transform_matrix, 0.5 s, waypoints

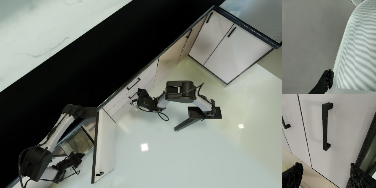R 169 15 334, 75 39 -54, 39 40 83, 60. L -259 432 173, 36 -48 -80, 74 66 -7, 3. Camera -234 20 1358, 36 0 -93, 0 -100 0
right matrix: -0.542 0.388 0.746 0.169 0.827 0.405 0.391 0.015 -0.150 0.828 -0.540 0.334; gripper: 0.060
left matrix: -0.564 0.745 0.357 -0.259 0.571 0.664 -0.483 0.432 -0.597 -0.069 -0.799 0.173; gripper: 0.003

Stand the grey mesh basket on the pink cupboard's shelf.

right matrix: -0.542 0.388 0.746 0.169 0.827 0.405 0.390 0.014 -0.151 0.828 -0.540 0.334
left matrix: -0.776 0.126 0.618 -0.078 0.111 0.992 -0.063 0.437 -0.621 0.020 -0.784 0.117; gripper: 0.000
